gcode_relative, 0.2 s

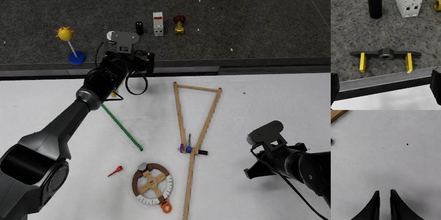R 258 -287 125, 42 2 -91, 36 -92 14, 8. L 597 56 146, 79 -15 -60, -18 -98 0, 99. Camera 91 -23 710, 48 -2 -88, -5 -100 0

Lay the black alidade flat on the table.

T1 G91 G1 X0.0 Y0.0 Z0.0 A0.0 B0.0 C0.0 S7.9
T2 G91 G1 X4.7 Y0.9 Z-5.5 A-0.1 B0.4 C-0.1 S90.1
